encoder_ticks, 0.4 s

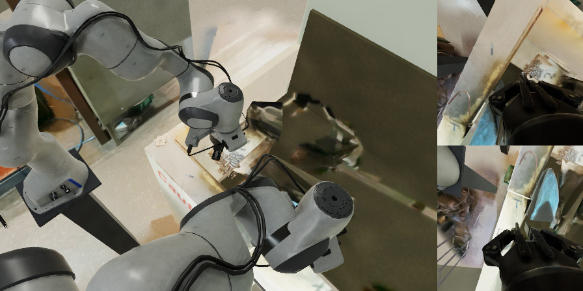R joints -9 -22 -2 -160 -2 137 58, 359 -388 162, 0 0 -100, 93 36 0, 22. L joints -25 24 -11 -122 8 139 12, 447 6 44, -7 9 -99, 82 57 -1, 5. Camera 98 -395 972, 35 39 -85, 74 -67 -1
1944,1794,2023,233,2024,3601,2713,22,1765,2321,1924,662,2142,3627,2188,5

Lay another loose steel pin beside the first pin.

1944,1794,2023,233,2024,3601,2713,22,1729,2240,1899,552,2128,3664,2113,0
